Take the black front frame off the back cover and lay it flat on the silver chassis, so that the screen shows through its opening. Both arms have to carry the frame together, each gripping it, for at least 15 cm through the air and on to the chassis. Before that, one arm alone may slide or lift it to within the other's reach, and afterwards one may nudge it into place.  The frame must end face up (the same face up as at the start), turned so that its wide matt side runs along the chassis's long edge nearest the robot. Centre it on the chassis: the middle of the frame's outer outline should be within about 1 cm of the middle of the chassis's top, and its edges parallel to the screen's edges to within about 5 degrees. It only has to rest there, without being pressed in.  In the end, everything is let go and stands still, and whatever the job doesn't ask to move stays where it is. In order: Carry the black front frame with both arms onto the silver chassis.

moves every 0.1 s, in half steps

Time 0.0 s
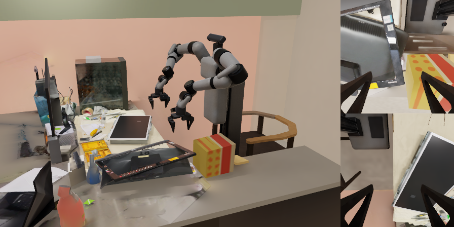C520 R483672744499600500405499467089e516584813 L517674654501600497593500537090e584585625

R484488498500498500491 L495500509498500500461
R463474496498494502491 L494504517498498496461
R427452491496484504494 L479506534493496495474
R402438488495476507500 L472512547489494491494
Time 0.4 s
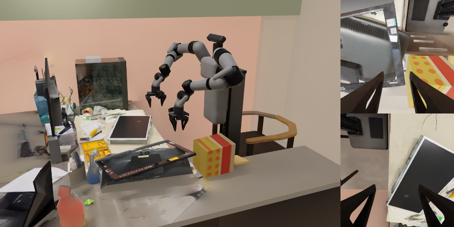C520 R475666742500600497409499460080e515582813 L514675658503600492592500540048e577588627

R376434486491464509500e493472487 L462522564485494489500e376538530
R369438481489452509500e484488483 L455528569481492488500e356538550
R374452482487446511500 L455538569474490484500
R385466479485442512500 L459546570474490484500
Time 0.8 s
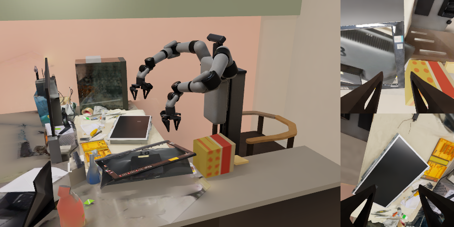C520 R449653738494599486429486431080e512581810 L505681669513597478588499547049e552596637

R414500488488446505500 L474566561476490482500
R431516491490450505500 L472572545475490486500
R461520490492464503500 L483564530483494492500
R483520494496480502500 L498550524493498493500
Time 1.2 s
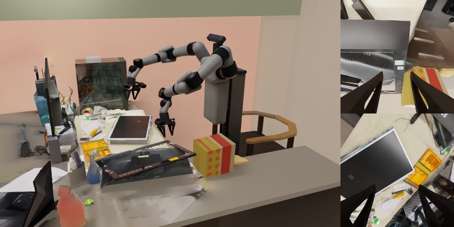C520 R437654737497597478452479415080e506589806 L499693677521592466585500552049e533600654

R496512498500492500500 L511532505495498494500
R496504500 L510514495
R494498503 L510504499
L510504499
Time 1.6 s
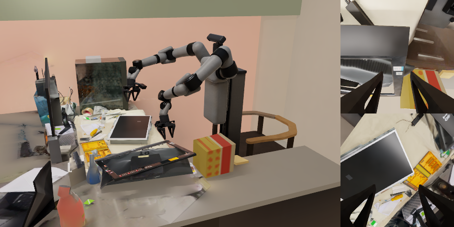C520 R437656736498597477454479414080e505590805 L500696677522591465585500553049e532603656

L510504497
L510502497
L508502497
L504502500
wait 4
L502504500
L502508500
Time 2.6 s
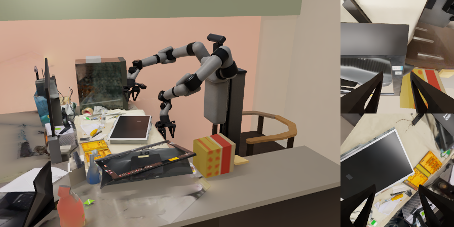C520 R437656736497597478454479414080e505590805 L501697676523591465585500553049e532603656

L502510500
L500512500
L500510502
L500510502e493488511
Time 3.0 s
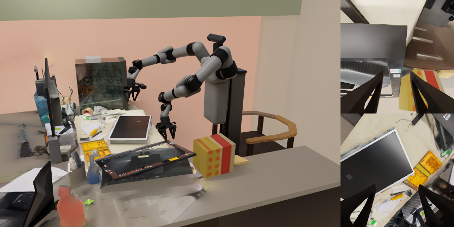C520 R437656736497597478454479414080e505590805 L502699676524590465584499554049e532605656

L498510500e491482513
L490506501
L488506503
L494510505
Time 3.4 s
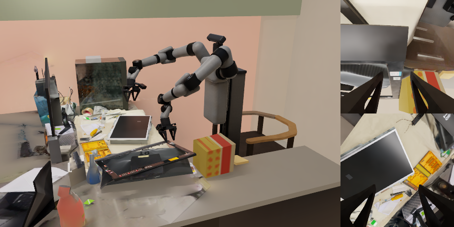C520 R437656736497597478454479414080e505590805 L502700676524590464584499554049e531603658

L496508502e493486511
L496510502e491482515
L492506503
L488504505
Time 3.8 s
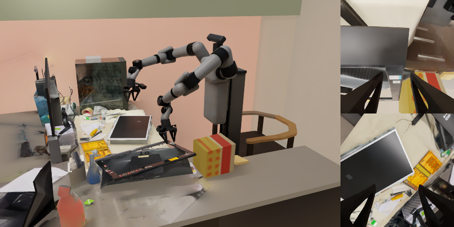C520 R437656736497597478454479414080e505590805 L502702675524590464584499554049e530602660

L494508505
L494510503e493488515
L496508504502500502460e493488513
L492500505502502502460
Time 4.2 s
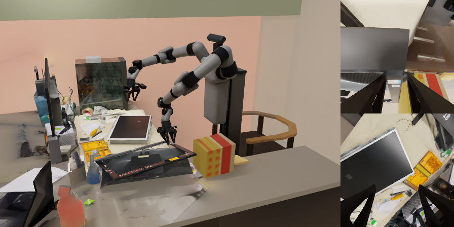C520 R437656736497597478454479414080e505590805 L503704675524590464584499554033e529601661

L489496507502500504464
L491498507502500504472
L492498505502500502472
L492498505502500502472
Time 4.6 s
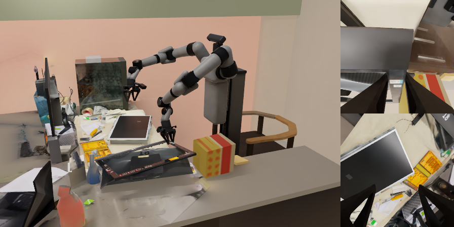C520 R437656736497597478454479414080e505590805 L503704675524590464584499554029e529601662

L494498505
L494500505
hold
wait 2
L501486506
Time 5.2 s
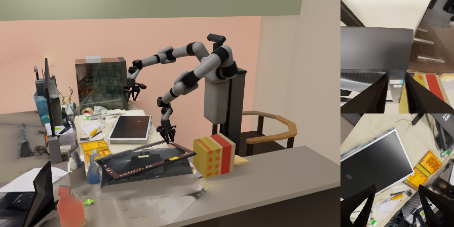C520 R437656736497597478454479414080e505590805 L502704676523591465584499554029e529600661

L503470512500502500490
L517442514498512500490
L529420507496520500490e508420497
L540400500498530502490e521382492
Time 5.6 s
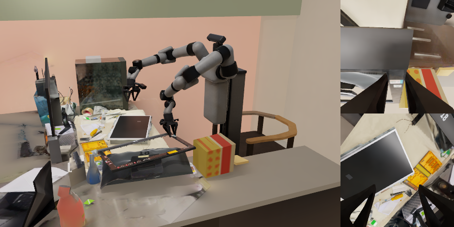C520 R437656736497597478454479414080e505590805 L507693682520592465589497545029e531591660

L544390494501540508490
L543400504505542508490
L537418504507542505490
L526444495505544506490
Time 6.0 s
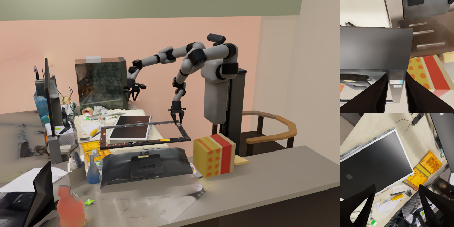C520 R437656736497597478454479414080e505590805 L515676685506595468599499515029e539569659

L521460486502544504490
L514476477500544502490
L506480475498544502490
R500522500 L496486476496544504490
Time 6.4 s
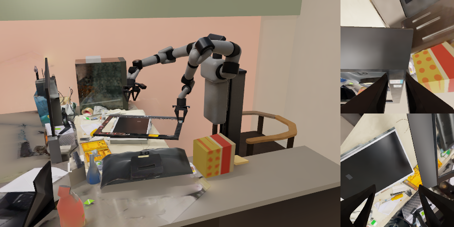C520 R437656736497598478454479414080e505590805 L518672684495595470598500482029e548556661

R500544500 L488492477496544502490
R502554498 L484496479496538502490
R508554497 L482498482496532502490e518490496
R506532497 L483500486496524502490e513500487
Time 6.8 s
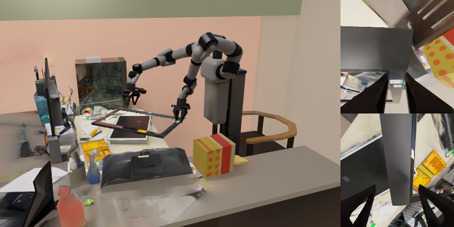C520 R436664737497598479454480414080e504593804 L514672682486595472590501457029e552551663

R504516498 L489502487498514500490
R500506498 L499502488
R502506498 L499500488
R502506500 L497498488
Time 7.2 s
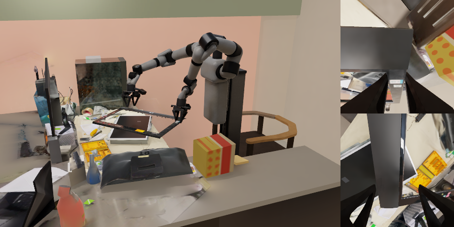C520 R436665736497598478454479414080e504594804 L514672682486595473588500452029e552551662

R502504500 L497498488
R502504500 L497498488
L497498488
L497500490
L497498492
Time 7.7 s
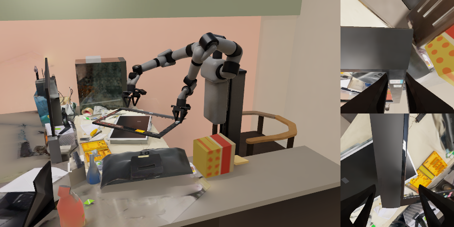C520 R437665736497598478454479414080e504594804 L514672681486595473588500452029e552551662

L497498494
hold
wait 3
R500504500
R500508502
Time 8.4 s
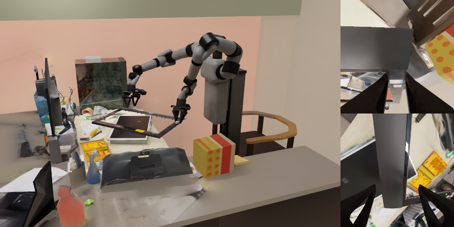C520 R437666736497598478454479414080e504594804 L514672680485595472588500453029e553551662

R500512502
R500514502
R502512502
R502510500
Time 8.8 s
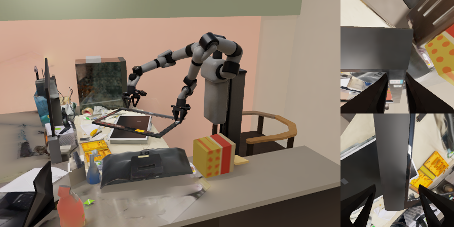C520 R437668737497598478454479414080e504595804 L514672680485595472588500453029e553551662

R502512500
R500512500
R502514500
R502514498
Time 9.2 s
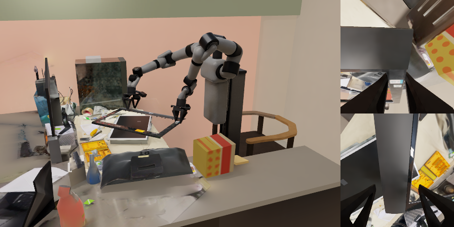C520 R437670737497598478454479414080e504596804 L514672680485595472588500453029e553551662

R502512498
R500512500
R500512500
R500512500
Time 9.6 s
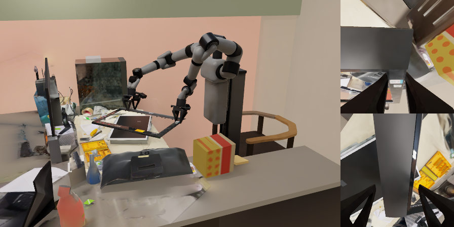C520 R437672737497598478454479414080e504597803 L514672680485595472588500453029e553551662

R502512498
R500512498
R502510498
R502506500500500498460
